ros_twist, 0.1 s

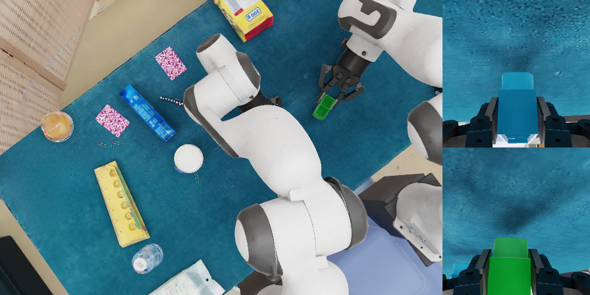R 401 -201 48, -32 74 -59, -90 -44 -7, 30. L 415 -22 60, -75 -13 -65, 12 -99 7, 29. Camera 362 183 1224, 8 -5 -100, -57 -82 -1

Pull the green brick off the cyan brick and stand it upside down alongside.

right_twist: {linear: {x: 0.003, y: 0.001, z: -0.025}, angular: {x: -0.02, y: 0.05, z: -0.01}}
right_gripper: {position: 0.000}
left_twist: {linear: {x: -0.003, y: 0.002, z: -0.030}, angular: {x: 0.06, y: 0.11, z: -0.05}}
left_gripper: {position: 0.000}
